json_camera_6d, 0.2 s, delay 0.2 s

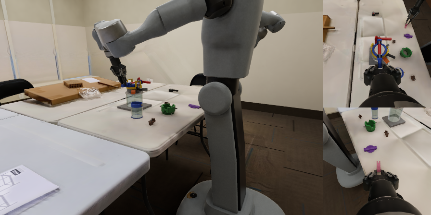R 297 -49 1393, -42 91 -1, -54 -24 81, 18. L -209 -131 1173, 24 80 55, 83 12 -54, 18. Camera 371, 0 -96 -29
{"right": {"position": [0.297, -0.049, 1.393], "rotation": [-0.730, -0.340, -0.592, -0.542, -0.238, 0.806], "gripper": 0.018}, "left": {"position": [-0.209, -0.131, 1.173], "rotation": [0.499, -0.584, 0.640, 0.833, 0.119, -0.541], "gripper": 0.018}}

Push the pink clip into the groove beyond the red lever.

{"right": {"position": [0.296, -0.079, 1.386], "rotation": [-0.728, -0.340, -0.595, -0.546, -0.238, 0.804], "gripper": 0.000}, "left": {"position": [-0.209, -0.131, 1.173], "rotation": [0.498, -0.583, 0.642, 0.834, 0.119, -0.539], "gripper": 0.000}}
